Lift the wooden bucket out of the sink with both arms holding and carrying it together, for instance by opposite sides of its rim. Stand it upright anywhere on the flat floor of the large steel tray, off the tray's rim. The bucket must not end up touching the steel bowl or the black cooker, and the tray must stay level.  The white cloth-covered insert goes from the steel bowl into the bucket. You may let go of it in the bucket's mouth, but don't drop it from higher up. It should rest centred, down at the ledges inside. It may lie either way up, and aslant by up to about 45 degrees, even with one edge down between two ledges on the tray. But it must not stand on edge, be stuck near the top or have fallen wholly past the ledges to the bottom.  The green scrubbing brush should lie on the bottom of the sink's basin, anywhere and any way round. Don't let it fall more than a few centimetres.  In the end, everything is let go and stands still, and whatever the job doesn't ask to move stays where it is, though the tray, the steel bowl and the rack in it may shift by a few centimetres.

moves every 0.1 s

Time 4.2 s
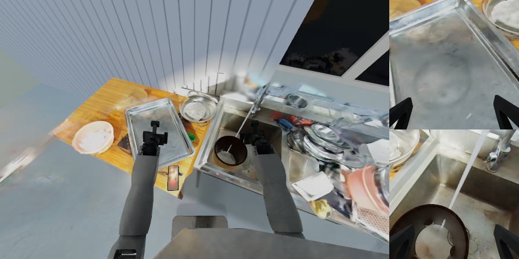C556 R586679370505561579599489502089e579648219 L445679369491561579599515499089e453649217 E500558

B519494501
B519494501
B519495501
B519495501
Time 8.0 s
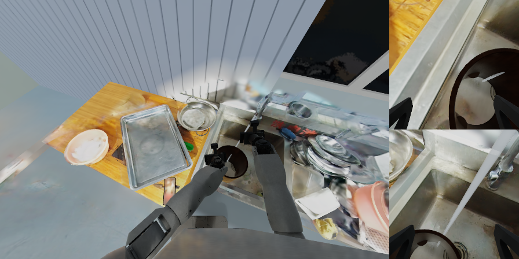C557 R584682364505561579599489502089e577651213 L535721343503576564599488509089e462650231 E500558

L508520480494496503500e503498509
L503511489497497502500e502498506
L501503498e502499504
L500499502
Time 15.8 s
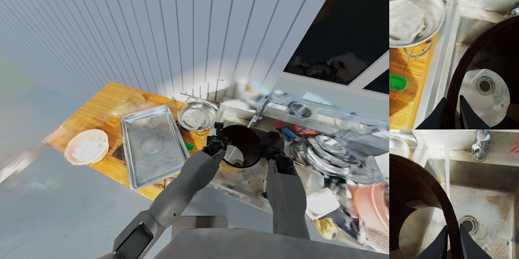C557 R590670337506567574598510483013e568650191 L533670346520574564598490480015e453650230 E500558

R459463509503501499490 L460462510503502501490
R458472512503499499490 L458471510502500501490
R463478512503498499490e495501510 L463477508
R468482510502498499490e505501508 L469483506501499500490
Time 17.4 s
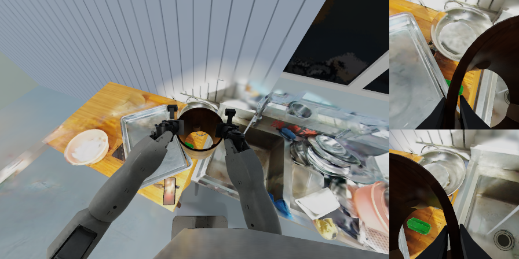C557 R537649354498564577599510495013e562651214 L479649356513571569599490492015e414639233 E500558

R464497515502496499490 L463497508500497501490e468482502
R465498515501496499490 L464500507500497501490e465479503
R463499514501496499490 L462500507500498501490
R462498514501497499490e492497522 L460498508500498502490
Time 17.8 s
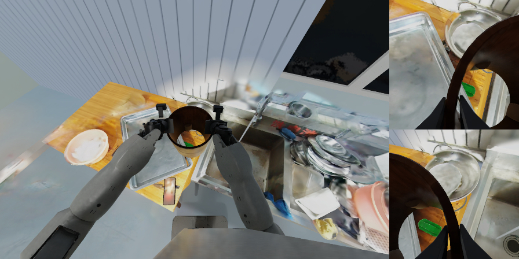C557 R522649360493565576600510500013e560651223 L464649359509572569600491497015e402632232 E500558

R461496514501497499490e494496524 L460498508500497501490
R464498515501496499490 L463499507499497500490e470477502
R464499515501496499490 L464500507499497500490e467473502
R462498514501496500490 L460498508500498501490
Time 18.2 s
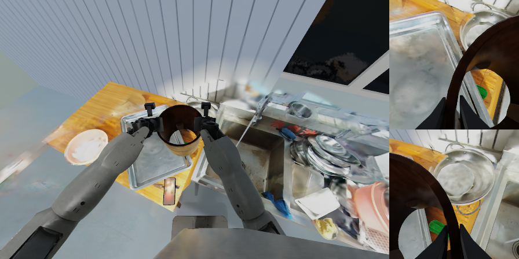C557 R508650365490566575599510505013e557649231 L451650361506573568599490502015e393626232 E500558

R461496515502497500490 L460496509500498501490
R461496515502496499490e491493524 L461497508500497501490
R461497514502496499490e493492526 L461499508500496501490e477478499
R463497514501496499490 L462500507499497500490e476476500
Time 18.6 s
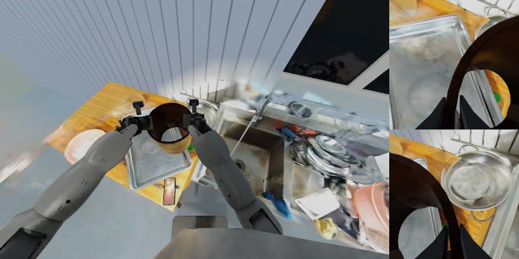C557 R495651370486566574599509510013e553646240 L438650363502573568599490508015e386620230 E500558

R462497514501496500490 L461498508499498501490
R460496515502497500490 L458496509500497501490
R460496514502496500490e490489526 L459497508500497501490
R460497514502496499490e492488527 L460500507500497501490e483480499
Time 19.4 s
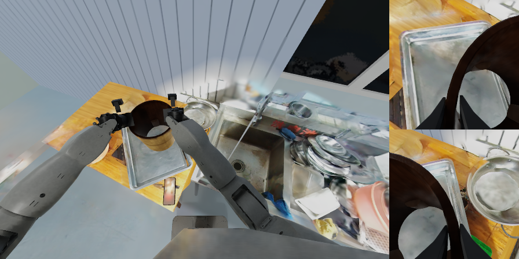C557 R468652380479568570598510519013e543638257 L411651367495574567598491517015e376609229 E500558

R462501513501496499490e492482529 L463504506498497500490
R470509511499496499490 L470512504496498499490e493489505
R479516508497497498490 L478518503494498499490e496491507
R482518504497498499490 L482519502494499499490
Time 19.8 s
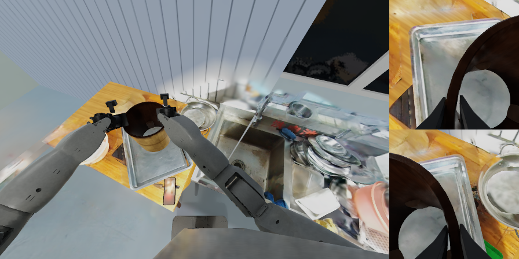C557 R458658383477572566597510522013e540633265 L402657368494578563597491521015e375606231 E500558

R486510502e502491514 L487511502496500500490
R491508502500499499490e508493514 L491508502498500500490
R494507505 L493508503498500499490
R495507504 L494509503e498495505
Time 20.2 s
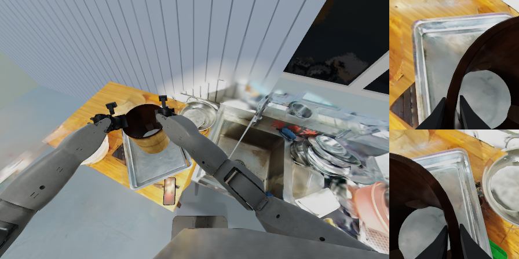C557 R456662384478574564597510522013e541630269 L400661369493579561597491523015e375607232 E500558

R494506501 L495508501e496492504
R493506500e506496508 L494506500
R494505500e508496509 L493505500
R497504502 L495505501
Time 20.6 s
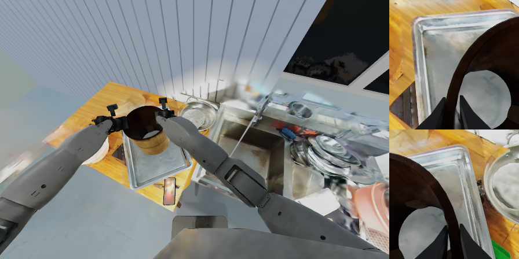C557 R456665383478574564597510522013e543630271 L400664369493580560597491523015e375606232 E500558

R497505502 L497506501
R496507501 L496508500
R495505500501498500533 L496506500498501500532
R496501500501498500533e503497505 L496503500498501500532
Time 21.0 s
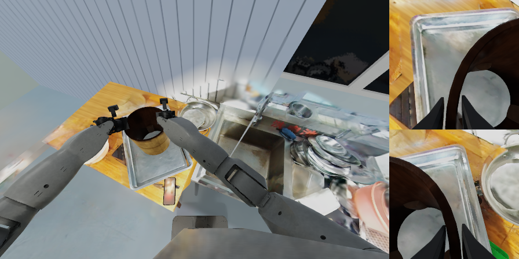C557 R458666385481574565598508520028e543629271 L399665369492579560597492524029e375607233 E500558

R493500499501497500527e503497505 L496501500499501500527e496494502
R486503494500495502508 L501506497498503499507e496495501
R483506490499495502500 L505512493496504498500
R482507488499495502500 L504510494497502498500
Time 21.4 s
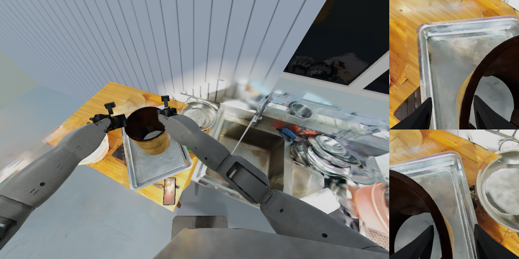C557 R459665387481572566598508520045e544628273 L396663371491578562597493524045e374605234 E500558

R486507489499496501500 L503508495
R490505492499497501500 L503507495
R493504494 L504506496
R496502496 L504506496
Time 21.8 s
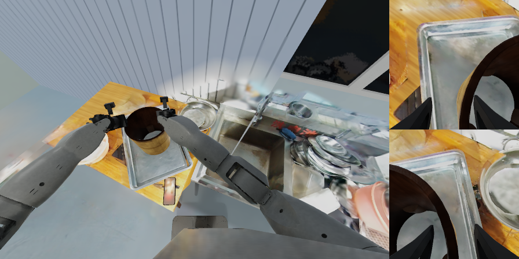C557 R457665386479572566597509522045e544628273 L396663371491578561597492524045e374605233 E500558

R497502497 L504505497
R498501498 L503505497
L503505497
L503504497
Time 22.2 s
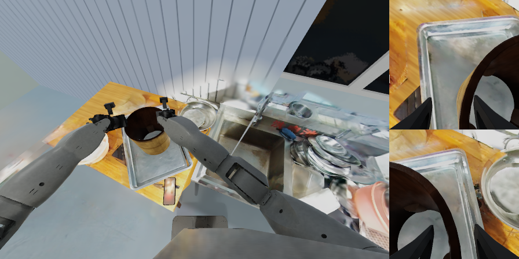C557 R457666386479572566597509522045e544629272 L396663371491578561597492524045e374604233 E500558

L503504497
L503504497
L503504497
L503504497
L503504497
L503504497
L503504498
R501488497 L503492495
R501476494 L504479492
R511468487501498500500 L508465483503504500500
R524465482502496499500 L508448484510507502500
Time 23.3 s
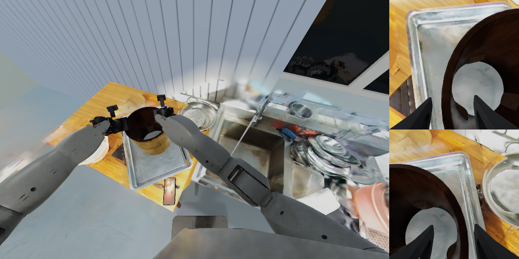C557 R456656380476572566596509525045e547630271 L403660363498580560598489518045e371601229 E500558

R536483481502495498500e545514492 L503454484512508503500
R543503483501496497500e550513492 L504471484512509502500
R545512484501496495500 L508482483511509502500
R529509489501497497500 L503489489507505502500
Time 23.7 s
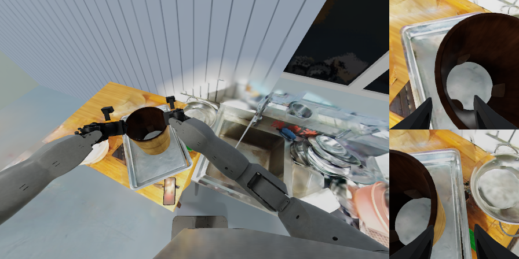C557 R471654374475571566595505531045e563635267 L407653355506573568599488505045e362587221 E500558

R523508488501496498500 L504484492508505502500
R524507484502495499500 L506476494512507502500
R532507481503494498500 L511476487513510502500
R530511490501498497500 L503483493508506502500
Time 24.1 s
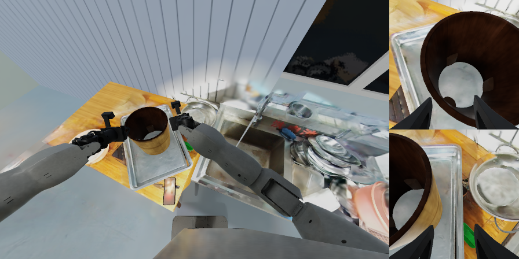C557 R478656368471570565592503538045e576637264 L411650348514566574599487494045e358577217 E500558

R529516491500498497500 L504484493508506502500
R525515487501496499500e539496496 L510477493512508501500
R528515483502495500500e548494495 L514478486513510501500
R528513493 L506484493508506502500
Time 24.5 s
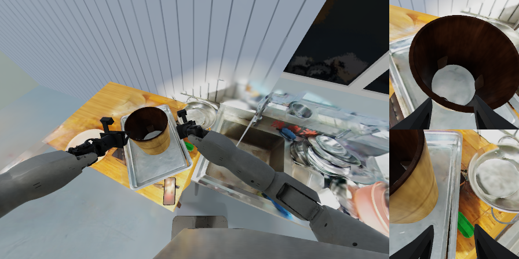C557 R486664361468570564590501544045e589637261 L415647342522558578598487483045e355565216 E500558

R527515496502499498508 L507484494508507502500
R522516491502497500508 L513479492512509501500
R525521485502495501505 L516479486513511501500
R523520490e529492496 L508484493508507502500
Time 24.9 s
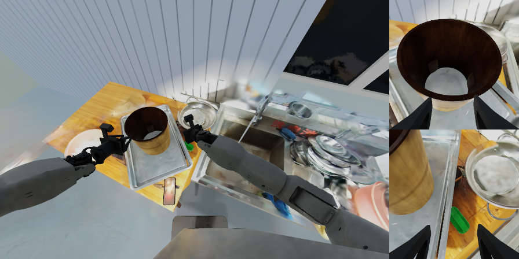C557 R493669357464568564588502548052e599635258 L419646335530551581595489471045e354555218 E500558

R525521492500499498505e528491496 L509481496509507501500
R524518491501497500505 L514477493512509500500
R526518490502496501500 L519478487513511500500
R524514495 L511484493508507501500
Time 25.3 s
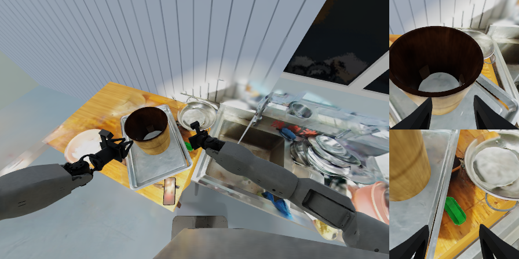C557 R501676353461567562585502552056e609633255 L424643329539543581592492460045e353548219 E500558

R523519491501499498505 L511481496509507501500
R520521488501497500505 L515478493512509500500
R523526483501496501500 L519478487513511500500
R523519491 L512484494508507500500
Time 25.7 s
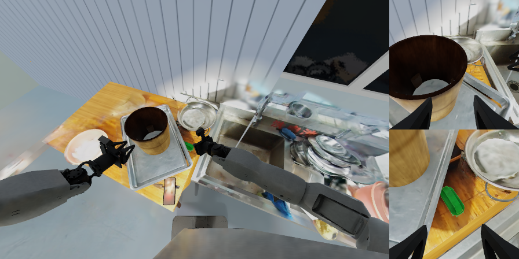C557 R507684347457566561583502556060e616631251 L428641323547536581587496451045e353544220 E500558

R524519492501498498505 L509484499507505500500
R522520490501497500505 L510482500508505500500
R525523486501496500500 L512482497509506499500
R522517492 L508485500507504499500
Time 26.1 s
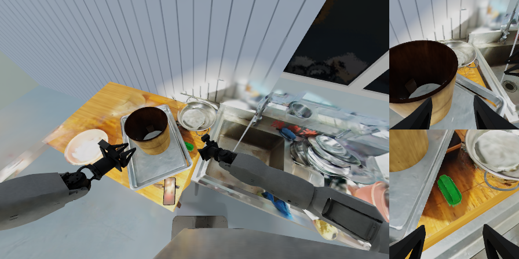C557 R514692343454566560580501560064e622629247 L431639320552531579584498446045e353542220 E500558

R524519491500498499505e512497486 L504487505505502500500
R523520489501497500505e513497484 L503486508504501500500
R525526483501497500500 L503486508504501500500
R521519489 L504487508504501500500
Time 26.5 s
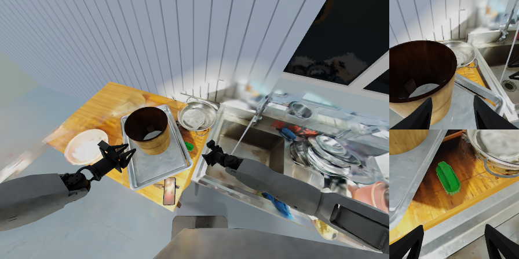C557 R521699338452565559578501563068e627628242 L431639319552531579584499445045e353542220 E500558

R522520490500498499505 L504486508505501500500
R522520490501496501505 L503490506503501500500
R526523487502496500500 L501494504
R523518491 L500496503
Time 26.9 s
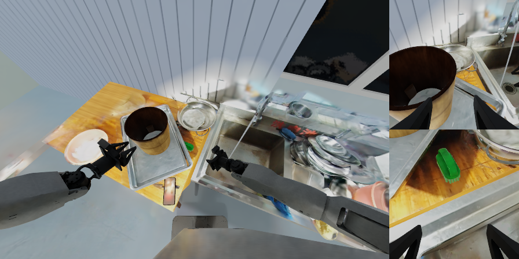C557 R528707334448564557575501567072e631626239 L432636320553529579583500444045e353542221 E500558

R522519490500499499505 L500498501
R518516491501497501505
R517516491501497500500
R518516491
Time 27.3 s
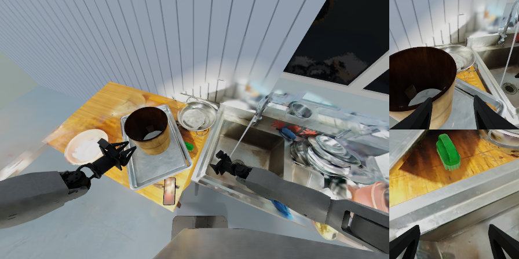C557 R533713330446563556572501569077e633625237 L432636321554529579583500444045e353542221 E500558

R516512494500499499500
R511508496
R509507497501499500500
R509506497
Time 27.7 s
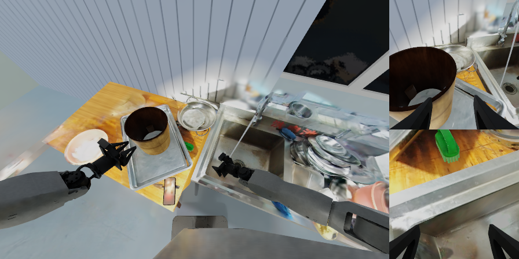C557 R536716328445563555571501570077e634624236 L432636321554529579583500444045e353542221 E500558

R508506496
R508506497501499500500
R508506498 Le500504497
R508506498 Le500504496
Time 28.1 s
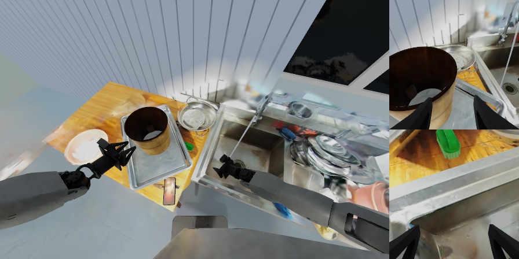C557 R538718327444562555570500571077e635624235 L431636321553529580583500444045e353541220 E500558

R506503499 L500498502
R504501499 L501498502
R503500500 L500502498
R503500501 L500502498
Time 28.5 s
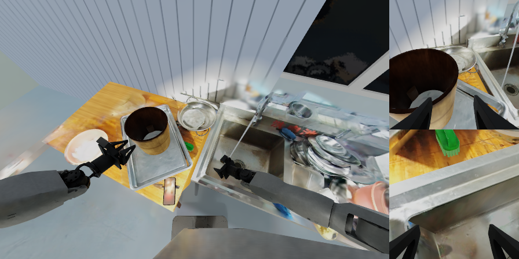C557 R539719326444562555570500571077e635624234 L431635321553528580583501445045e353542220 E500558

R502500501
R503500501
R503500501
R502500500
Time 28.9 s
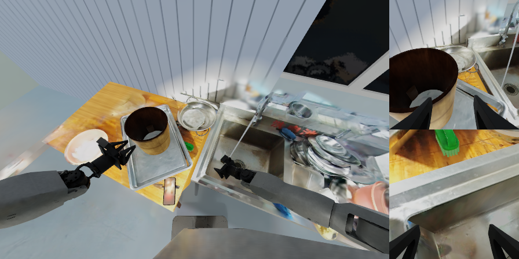C557 R539719326444562555570500571077e635624234 L431635321553528580583501444045e353542220 E500558

hold
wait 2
B504498505
B507496511
B510495515
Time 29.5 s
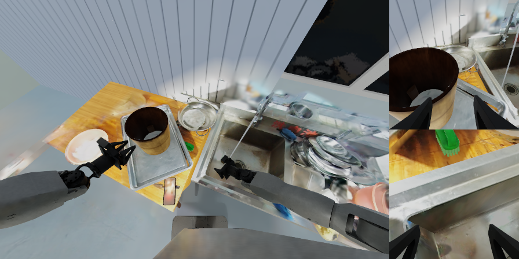C557 R539719326444562555570500571077e635624235 L431635321553528580583501445045e354542219 E500558

B512493518
R500499502 B513493519
R500499502 B514493519
B514493519
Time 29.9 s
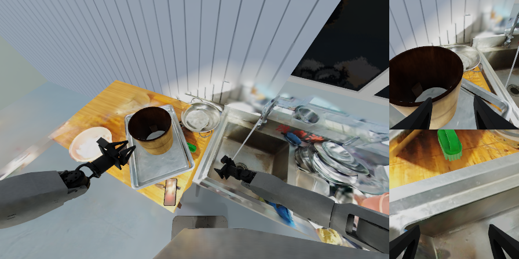C557 R536723324444562554570500572077e633628234 L428639319552528580584501445045e352545217 E500558

B514493519
B514493519
B513493519
B513493519
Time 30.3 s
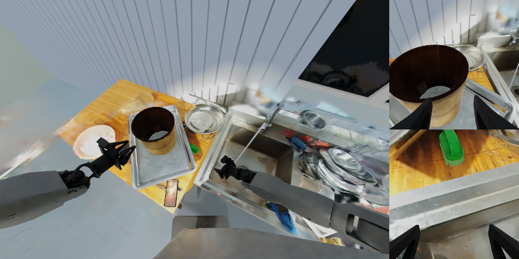C557 R539718325443562554569500572077e636623235 L431634318552528581584501446045e355541216 E500558

B513493519
B513493519
B514493519
B514493519
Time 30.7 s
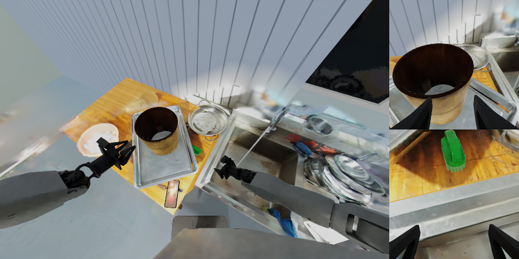C558 R542724325444562554570500572077e639628234 L434640319552528580584501445045e357546217 E500558

B514493519
B514493519
B513493519
B513493518
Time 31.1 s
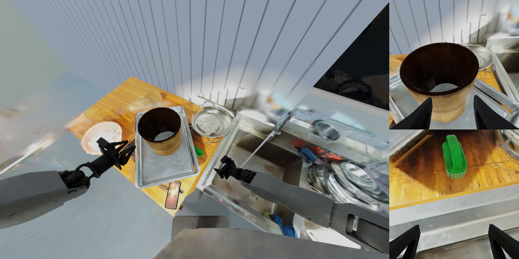C557 R537718325444562555570500571077e633623234 L429634320553528580583501445045e352540219 E500558

B513493518
B513493519
B514493519
B514493519
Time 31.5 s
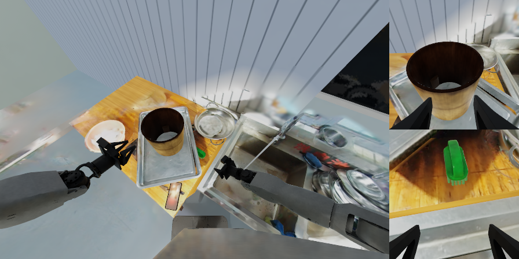C557 R536720325444562554570500572077e632625234 L427636320552528580584501445045e350543218 E500558

B514493519
B513493519
B513493519
B513493519
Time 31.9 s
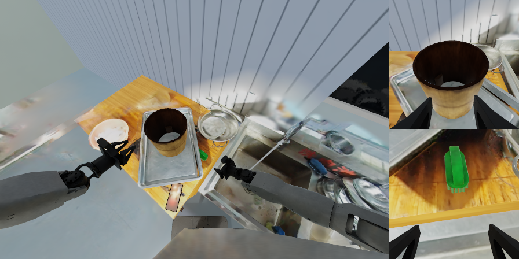C557 R540718323443562554569500572077e638623233 L432635317552528581584501446045e356541214 E500558

B513493519
B513493519
B513493519
B513493519
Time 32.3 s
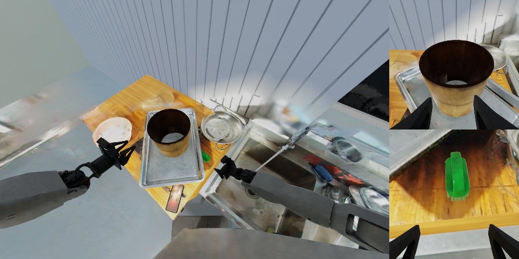C557 R539720324444562554570500572077e635625233 L431636318552528580584501445045e354542216 E500558

B513493519
B513493519
B513493519
B513493519
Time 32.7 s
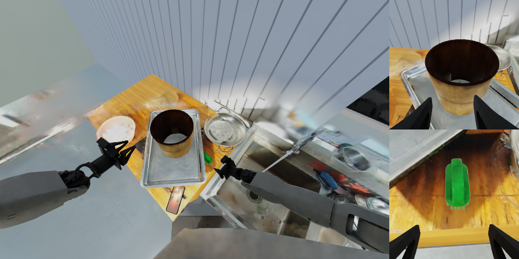C557 R539720323444562555570500571077e635625232 L431636318553528580583501445045e354542217 E500558

B513493518
B514493519
B514493519
B510494513
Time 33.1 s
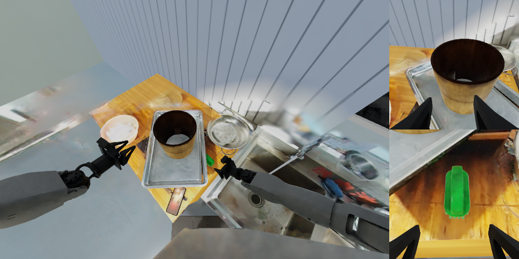C558 R536720327443562554569500572077e634625236 L428636320552528581584501446045e352543218 E500558

B507496508
hold
hold
hold
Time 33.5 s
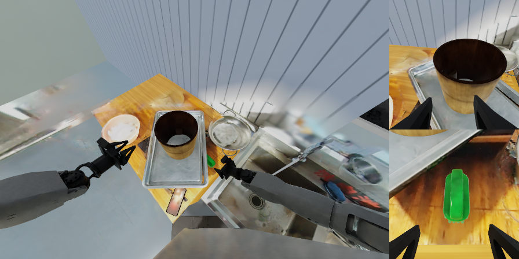C557 R542720327444562555570500571077e638625236 L434636322553528580583501445045e356542220 E500558

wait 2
R496509505
R492519509500501500500
R486527514499502499500
R478528516
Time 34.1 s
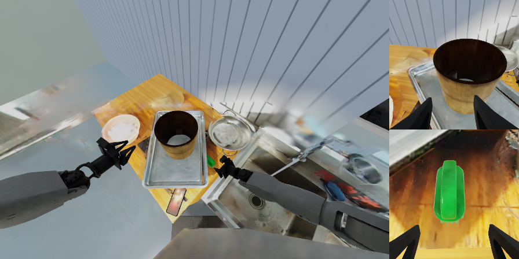C557 R542727330447564555572499570077e633628237 L434636322553528580583501445045e356542220 E500558

R481517512
R484512512501501501500
R488513513
R490517514
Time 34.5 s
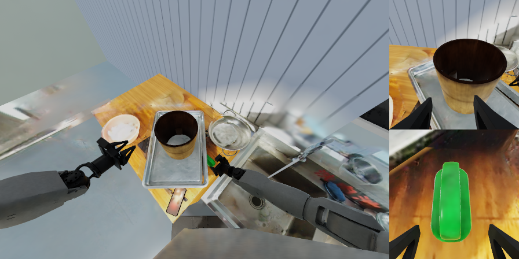C557 R537736335447564556573500569077e623634241 L434636322553528580583501445045e356542220 E500558

R484513514
R486505510500499501460
R490500505500499501460
R497499501500500500460
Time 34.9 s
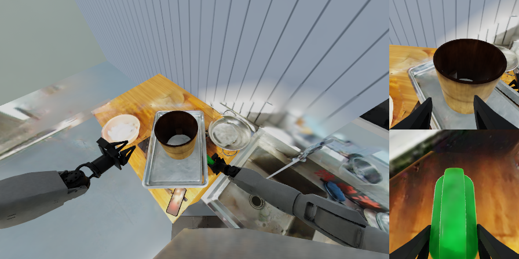C557 R531738338445563555572501570050e618636244 L434636322553528580583501445045e356542220 E500558

R501500501501500499460
R501500500500500500460
R501499500500500500460
R507494493
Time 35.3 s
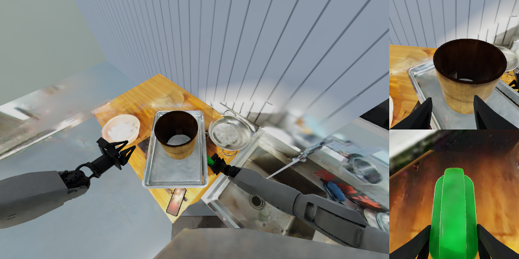C557 R532738337446563556572500570050e619635243 L434636322553528580583501445045e356542220 E500558

R515489487
R524480477
R531476469e540483471
R530468469e542479470
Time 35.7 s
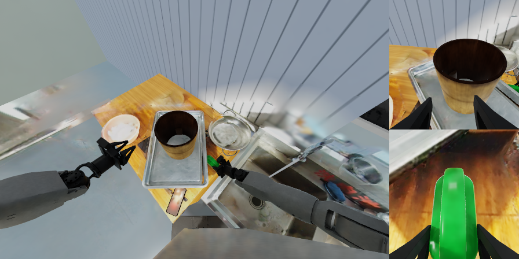C557 R539728330446562556572500570050e630630237 L434636322553528580583501445045e356542220 E500558

R527464473
R518469478
R513473487
R507485495
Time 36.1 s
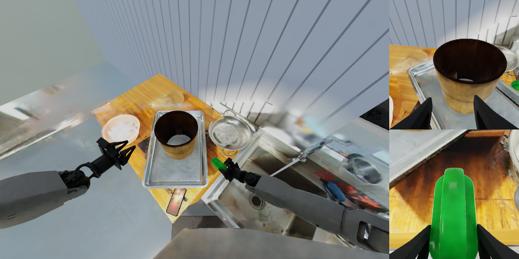C557 R547718323446563556572499570050e642623231 L434636322553528580583501445045e356542220 E500558

R502494497
R499500498
R498501497
hold
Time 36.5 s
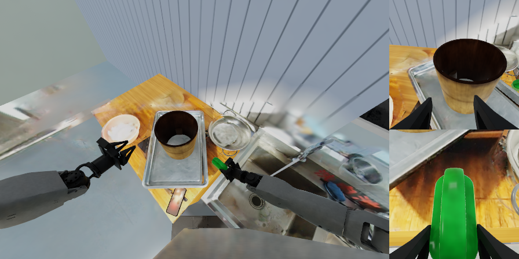C557 R547717322446563556572500570050e643622230 L434636322553528580583501445045e356542220 E500558

hold
hold
hold
hold
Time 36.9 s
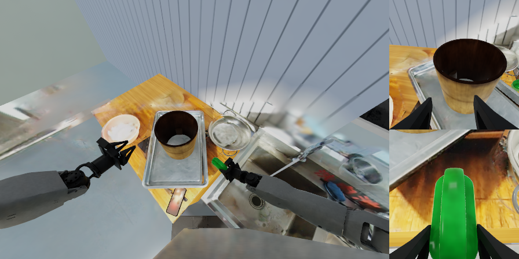C557 R547717322446563556572500570050e643622230 L434636322553528580583501445045e356542220 E500558

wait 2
R509501492
R518501484499501499490
R526502475498502498490
R534504472498502497490
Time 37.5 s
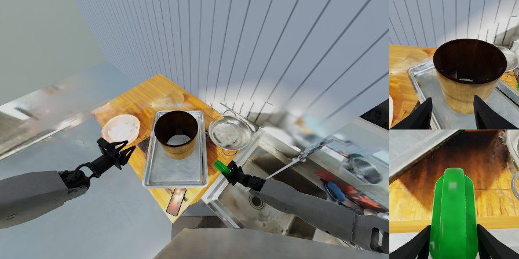C557 R552717316447565555573500569050e646619226 L434636322553528580583501445045e356542220 E500558

R533504473499502498490
R531503473499502499490
R530503472498502499490
R531502472498502498490
